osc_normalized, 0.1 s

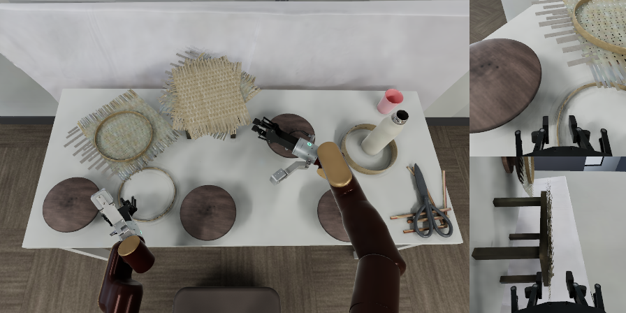R 630 -100 153, 49 87 -1, 1 1 100, 34. L 394 331 47, 64 47 -60, 59 -81 0, 29. Camera 150 -7 994, 40 -2 -91, 1 -100 3

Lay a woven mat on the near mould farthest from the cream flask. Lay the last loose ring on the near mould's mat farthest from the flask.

[0.002, -0.001, 0.001, 0.000, 0.000, 0.000, -0.01, 0.000, 0.000, 0.000, 0.000, 0.000, 0.000, 0.09]
